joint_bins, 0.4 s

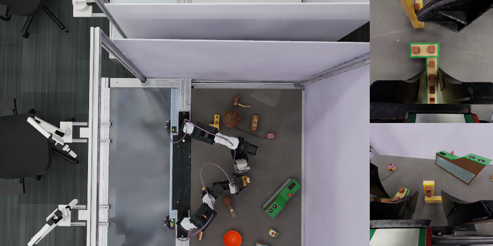R joints 51 117 39 79 40 -1, 373 -26 84, 98 18 -1, 18 -98 1, 65. L joints -18 106 69 -34 39 56, 338 111 46, 4 -67 -74, -99 -15 8, 31. Camera 56 289 2009, -3 2 -100, 100 1 -3

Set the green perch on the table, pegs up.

128 128 128 128 128 128 189 128 128 128 128 128 128 0
